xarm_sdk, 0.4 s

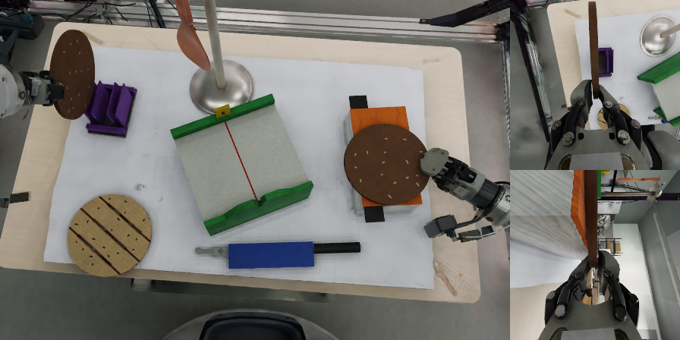R 508 -274 78, 48 88 0, 0 0 100, 9. L 544 421 204, 50 -5 -86, -7 -100 2, 10. Camera 192 37 906, 31 2 -95, 8 -100 0
right.set_servo_cartesian([508.0, -274.2, 77.7, 90.0, 0.1, 151.3])
right.set_gripper_position(63)
left.set_servo_cartesian([543.6, 421.3, 204.4, 178.9, -30.4, -3.5])
left.set_gripper_position(65)

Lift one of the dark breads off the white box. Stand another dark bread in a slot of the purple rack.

right.set_servo_cartesian([508.0, -274.2, 77.7, 90.1, 0.0, 151.3])
right.set_gripper_position(0)
left.set_servo_cartesian([542.8, 421.5, 201.5, 178.9, -30.3, -3.4])
left.set_gripper_position(6)
